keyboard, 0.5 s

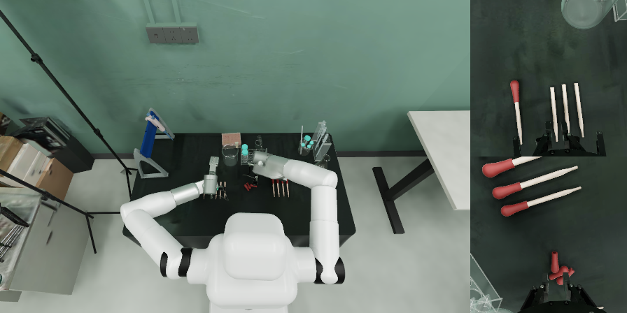R 95 1223 596, -7 100 2, -24 0 -97, 22. L -117 1224 556, 1 94 35, 100 0 -1, 15. Camera 1283, -1 85 53, 100 1 0

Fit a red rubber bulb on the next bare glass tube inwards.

R> a1 f31 x1 L> f16 w6 e1
